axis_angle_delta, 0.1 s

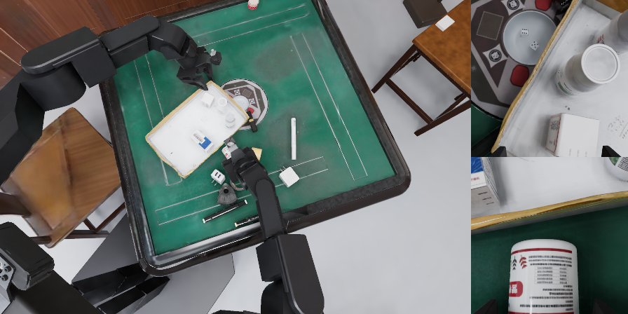R 473 -51 29, 23 61 -76, 94 -35 0, 49. L 600 142 131, 11 -48 -87, -93 -35 7, 50. Camera 292 -211 926, 20 16 -97, 60 -80 -1

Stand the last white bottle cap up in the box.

right position: -0.1 0.1 -0.2; rotation: -0.53 0.84 0.09 0.3; gripper: 4.0
left position: 0.0 0.0 0.0; gripper: 5.0
